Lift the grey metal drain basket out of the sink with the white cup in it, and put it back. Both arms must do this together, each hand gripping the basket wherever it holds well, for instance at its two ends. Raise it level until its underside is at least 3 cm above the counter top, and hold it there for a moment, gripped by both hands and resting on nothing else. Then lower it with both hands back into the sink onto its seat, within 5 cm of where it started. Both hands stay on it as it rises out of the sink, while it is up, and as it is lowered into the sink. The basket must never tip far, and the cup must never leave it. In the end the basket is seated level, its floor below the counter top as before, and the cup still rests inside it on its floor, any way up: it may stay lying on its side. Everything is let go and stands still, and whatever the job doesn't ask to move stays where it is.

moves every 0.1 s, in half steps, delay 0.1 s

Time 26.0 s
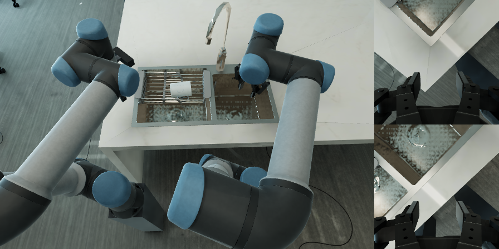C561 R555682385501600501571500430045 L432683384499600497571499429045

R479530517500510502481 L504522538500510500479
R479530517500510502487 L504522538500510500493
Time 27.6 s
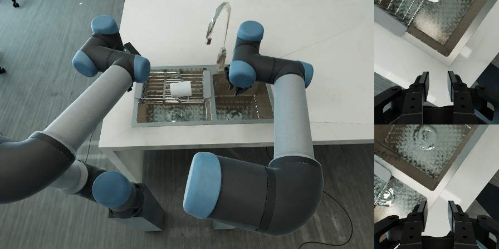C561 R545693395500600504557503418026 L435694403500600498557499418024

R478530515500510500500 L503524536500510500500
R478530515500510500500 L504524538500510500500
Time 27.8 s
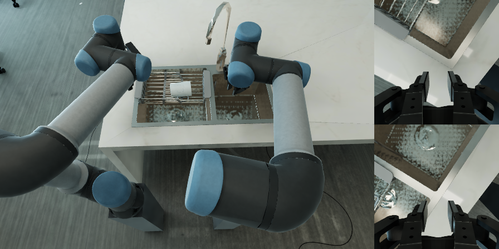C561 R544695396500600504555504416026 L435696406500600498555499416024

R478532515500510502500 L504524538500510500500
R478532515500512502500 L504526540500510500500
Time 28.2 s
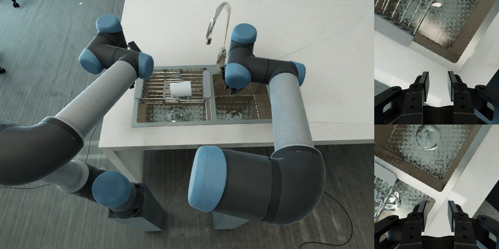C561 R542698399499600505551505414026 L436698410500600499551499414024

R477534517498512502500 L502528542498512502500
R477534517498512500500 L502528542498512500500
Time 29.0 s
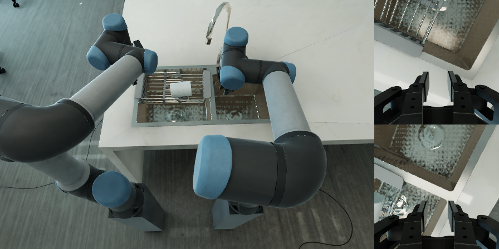C561 R537704404499600506542506410026 L437704420499600499543499410024

R477534517500512502500 L502528542500512500500
R477534517500512500500 L502528542500512500500
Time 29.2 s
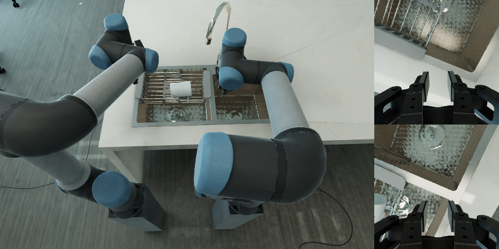C561 R536705405499600507540506409026 L437706422499600499541499409024

R480532514498510500500 L501526536500510500500
R480532512498510500500 L501526536500510500500
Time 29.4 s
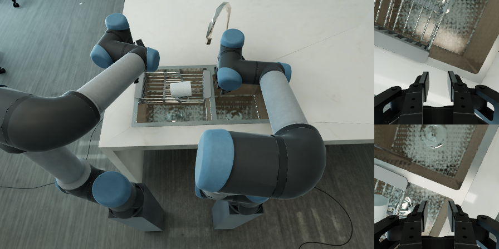C561 R534707406499600507538507408026 L438707425499600499539499408024

R480532512498510500500 L503526536500510500500
R480532514500512502500 L504528538500510500500
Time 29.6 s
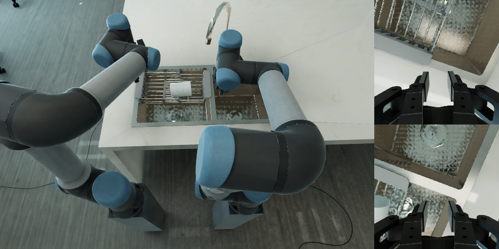C561 R533708407499600507536507407026 L438708427499600499537499407024

R479534517500512502500 L504530540500510500500
R479534517500512502500 L502530540498510500500
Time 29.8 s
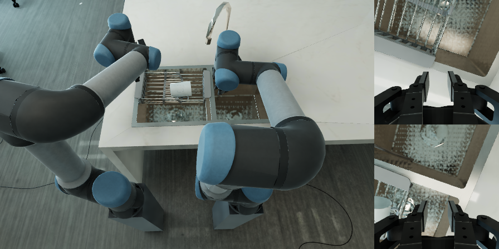C561 R532710409499600507533507406026 L438710429500600499535499406024

R479534517500512502500 L502530542498510500500
R478534515500512500500 L502530542498512500500
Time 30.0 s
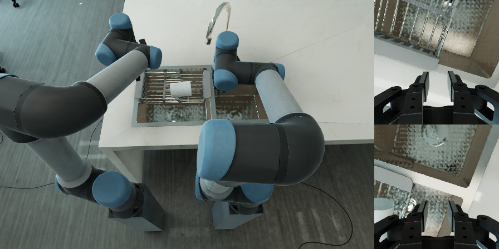C561 R531711410499600508531508405026 L438711432499600499533499406024

R480532512500510500500 L501526536500510500500
R480532512500510500500 L503528536500510500500
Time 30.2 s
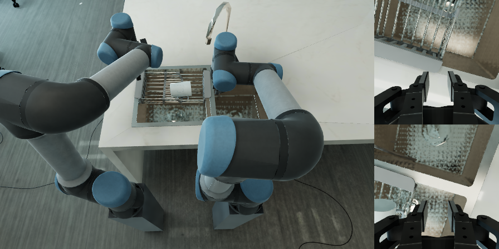C561 R530713411499600508529508405026 L439713434499600499531499405024

R480534512500510500500 L503528536500510500500
R480534514500512500500 L504530538500510500500
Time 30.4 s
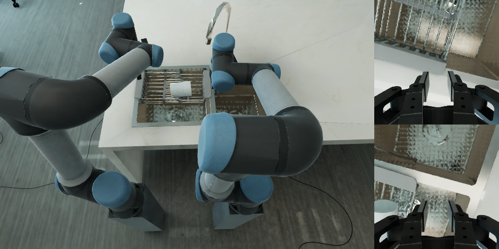C561 R529714412499600509527509404026 L439714436500600499529499404024

R480536514500512502500 L502530538500512500500
R480536514500512502500 L502530540500512500500
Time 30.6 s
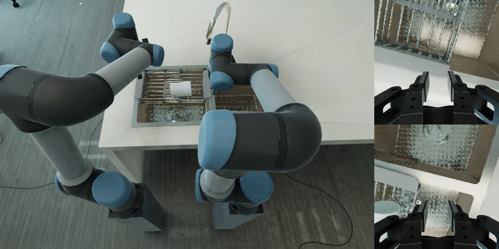C561 R528716413499600509524509403026 L439716439500600499526499404024

R480536514500512502500 L502532540500512500500
R478536515500512500500 L502532540500512500500
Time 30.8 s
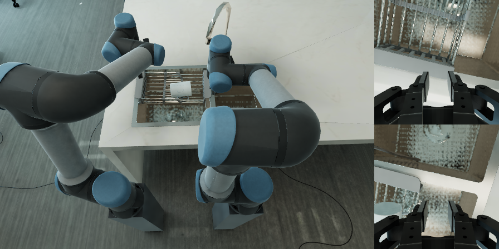C561 R527718415499600510522510403026 L440717441500600500524500403024

R482532512498510500500 L503528534500510500500
R482532512498510500500 L503528534500510500500
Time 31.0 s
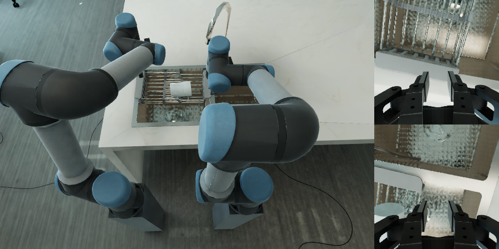C561 R525720416499600510519510402026 L440719443500600500521500402024

R482532512500510500500 L503528534498510500500
R480532514500512500500 L501530536498510500500
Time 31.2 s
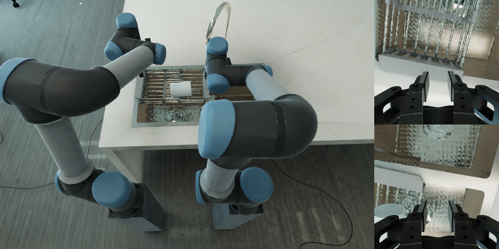C561 R524721416499600510517509402026 L440720445500600500519500402024

R481532516500512502500 L502532538498510500500
R479532517500512502500 L502534540500510500500
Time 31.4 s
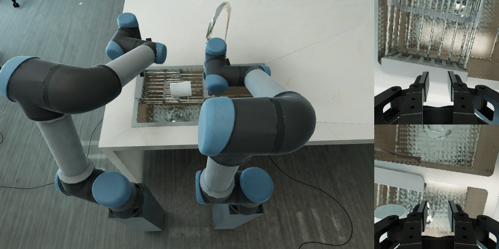C561 R523723417500600510515510402026 L441722448500600500517500402024

R479532518500512502500 L502534540500510500500
R479532518502512502500 L502534540500510500500
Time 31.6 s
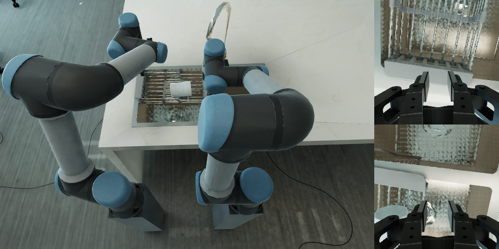C561 R522725418499599510512510401026 L441724450500600500515500401024

R483530516502510500500 L503530534500510500500
R483530516502510500500 L503530534500510500500
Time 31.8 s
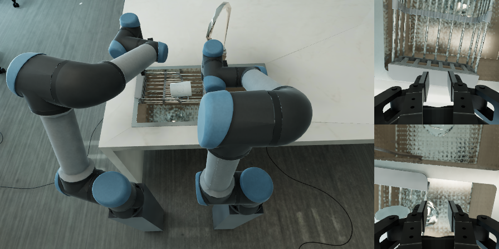C561 R521727420499599511510511401026 L441726453500600500513500401024

R483530516500510500500 L502532532500510500500
R483532516500512500500 L501534535500510500500
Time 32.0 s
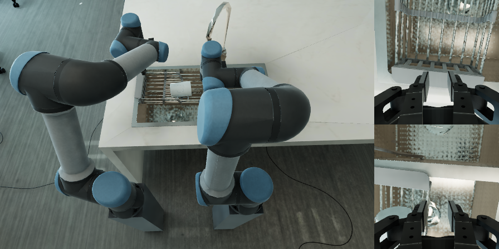C561 R520728421500599511508511401026 L442727455500600500511500401024

R483532516500512500500 L501536536500512500500
R483534516500512502500 L501536536498512500500
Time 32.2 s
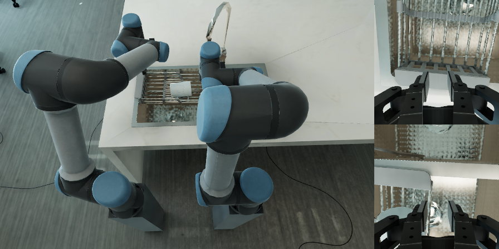C561 R519730422500599511505511401026 L442729457500600500509500400024

R483534516502512502500 L501536536498512500500
R483534516502512502500 L501536535498510500500
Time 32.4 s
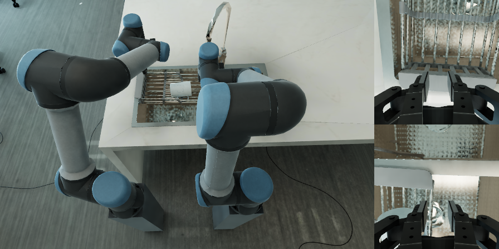C561 R518732423500599511503511401026 L442731459500600500506500400024

R484530513502510500500 L502532532500510500500
R486530511500508500500 L502532528500506500500
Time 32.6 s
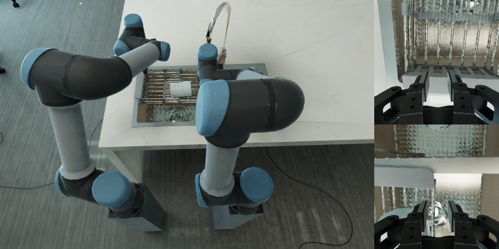C561 R517734424500599512500512401026 L442732461500600500504500400024

R488528511 L501532524
R489528508 L500532520
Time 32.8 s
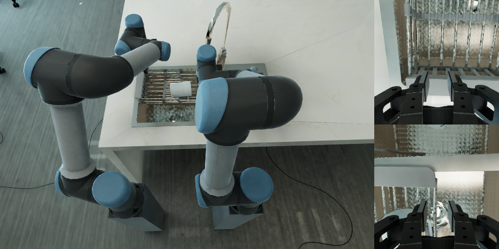C561 R516735425500599512499512401026 L443734463500600500503500400024

R491526508 L500532518
R493524506 L499530515
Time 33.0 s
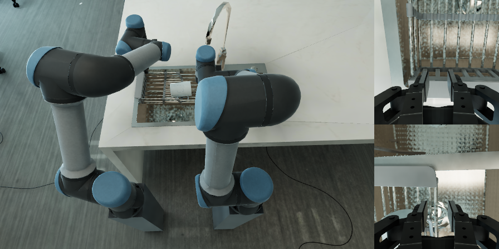C561 R516736425500599512498512401026 L443735464500600500502500400024

R493522506 L499528515
R495520503 L498524513
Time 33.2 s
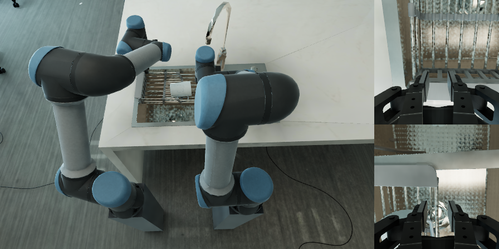C561 R516738426500599512498512401026 L443737465500600500502500400024

R495520503 L498522511
R495518503 L498520509
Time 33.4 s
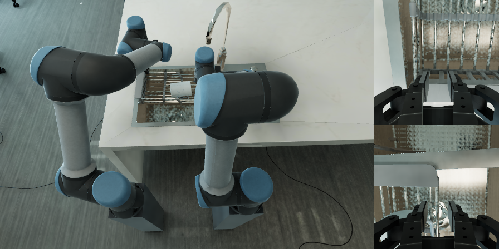C561 R515739426500599512498512401026 L443738466500600500502500400024

R495516503 L500520508
R494516501 L499518506
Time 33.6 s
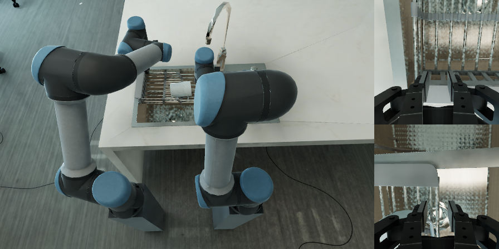C561 R515740426500599512498512401026 L443739466500600500502500400024

R496514501 L499518506
R496512501 L499516506
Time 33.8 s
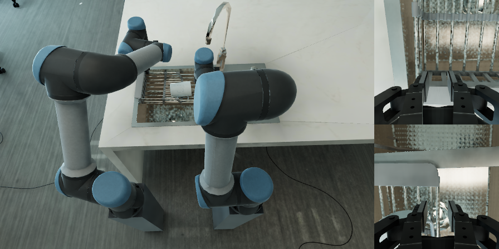C561 R515740426500599512498512401026 L443740467500600500502500400024

R496512501 L497516507
R498510500 L497514505
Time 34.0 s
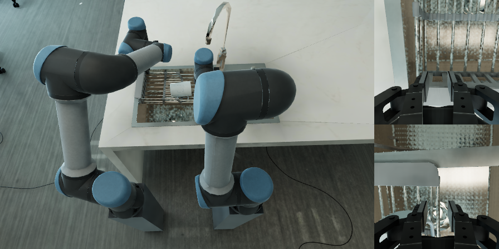C561 R514741427500599512498512401026 L443741467500600500502500400024

R498510500 L497514505
R498510500 L496512503
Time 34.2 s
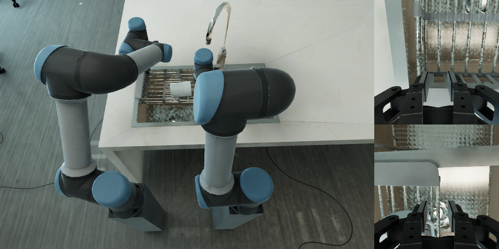C561 R514741427500599512498512401026 L443741468500600500502500400024

R498510500 L498512502
R498510500 L498512502
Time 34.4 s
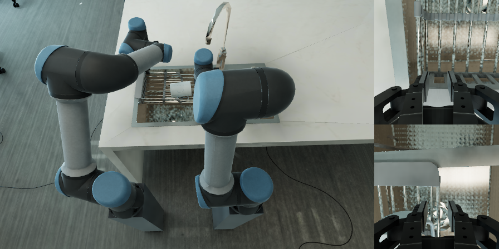C561 R514742427500599512498512401026 L443741468500600500502500400024

R496510501 L499512504
R496510501 L499512504
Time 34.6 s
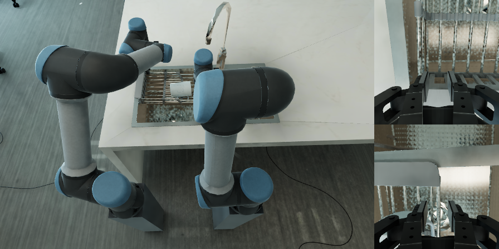C561 R514742427500599512498512401026 L443742468500600500502500400024

R496510501 L499512504
R498510500 L499512504
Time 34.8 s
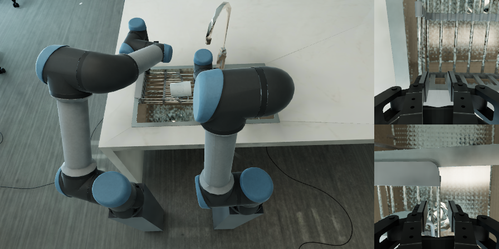C561 R514743427500599512498512401026 L443742469500600500502500400024

R498510500 L496512503
R498508498 L496512503
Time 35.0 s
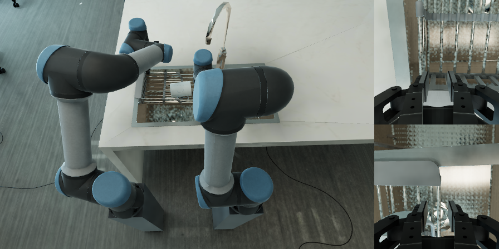C561 R514743427500599512498512401026 L443743469500600500502500400024

R498506498 L496510501
R498504498 L498508500
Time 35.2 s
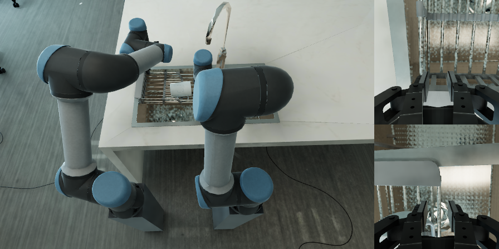C561 R514743427500599512498512401026 L443743469500600500502500400024

R500504498 L498508498
R500504498 L498506498
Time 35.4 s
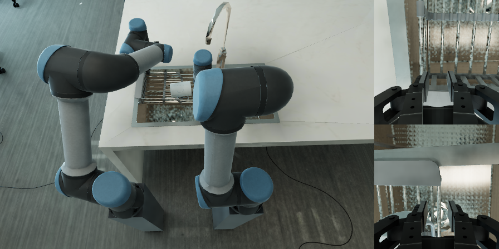C561 R514744427500599512498512401026 L443743469500600500502500400024

L498506498
L498506498
L498506498
L498506498
L498506498
L498504498
hold
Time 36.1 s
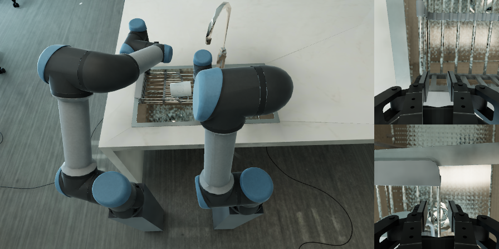C561 R514744427500599512498512401026 L443744469500600500502500400024

hold
hold
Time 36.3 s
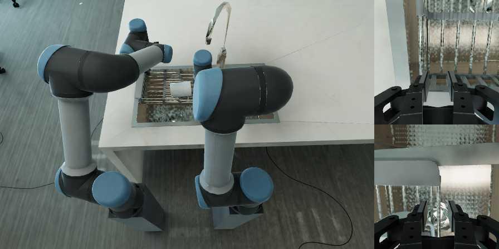C561 R514744427500599512498512401026 L443744469500600500502500400024

hold
R500512500 L500502498
R498524500 L500504498
R498536500 L500506498
R498542500 L498508498
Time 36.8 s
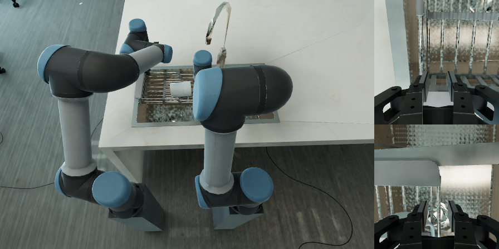C561 R514745427500599512498512401026 L443744469500600500502500400024

R498546500 L497510496
R498544500 L497510496
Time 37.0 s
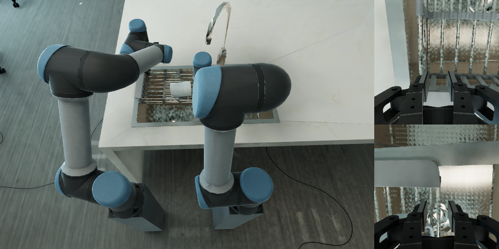C561 R513748428500599512498512401026 L443744469500600500502500400024

R498542500 L497510496
R498536500 L499508496
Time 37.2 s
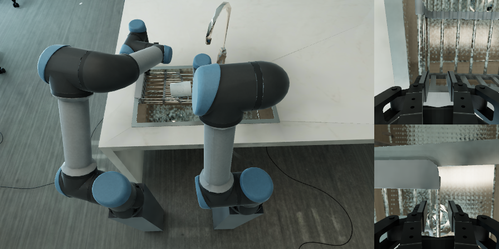C561 R513751428500599512498512401026 L443745469500600500502500400024

R500532500 L500510498
R500530500 L500510498
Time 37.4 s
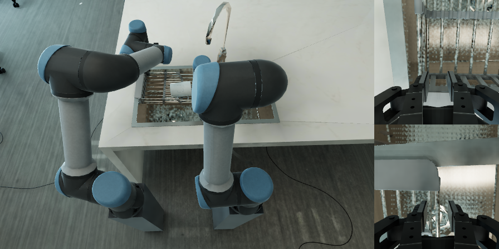C561 R513753428500599512498512401026 L443745469500600500502500400024

R500528502 L500510498
R500526502 L500510498
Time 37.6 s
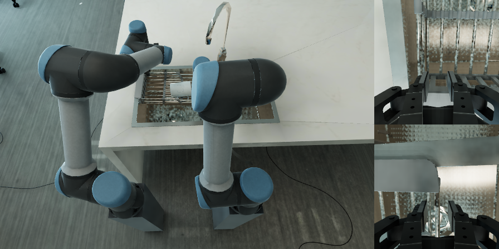C561 R513754428500599512498512401026 L443746469500600500502500400024

R500524502 L500510498
R500522502 L500510498
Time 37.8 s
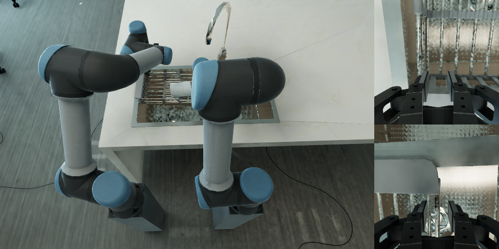C561 R513756428500599512498512401026 L443746469500600500502500400024

R500516500500500500474 L500508498
R500512500500500500474 L500506498
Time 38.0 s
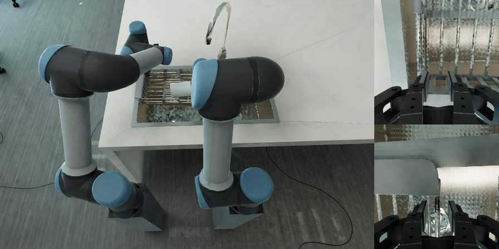C561 R513757428500599512498512401026 L443747469500600500502500400024

R502506498500500500474 L500504498
R502504498
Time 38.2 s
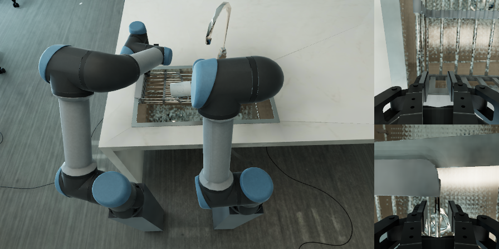C561 R513758428500599512498512401017 L443747469500600500502500400024

R502502498500500500483
R502502498500500500494
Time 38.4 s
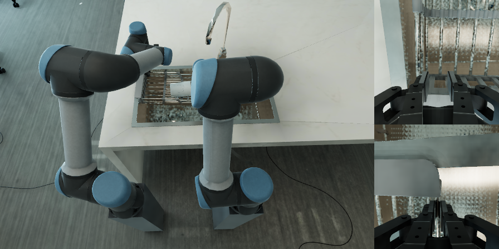C561 R513758428500599512498512401007 L443747469500600500502500400024

R502502498500500500493
R502502498500500500493
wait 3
